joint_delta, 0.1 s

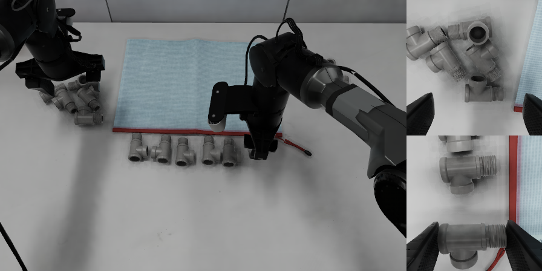R joints 30 125 -95 1 68 -55, 362 -95 63, -7 2 -100, 99 -12 -7, 54. L joints -8 122 -101 1 67 -16, 452 246 94, 8 0 -100, 13 -99 1, 78. Camera 38 -5 703, 46 1 -89, 2 -100 0

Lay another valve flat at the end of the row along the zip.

R494529488521495475459 L484500523495512501501
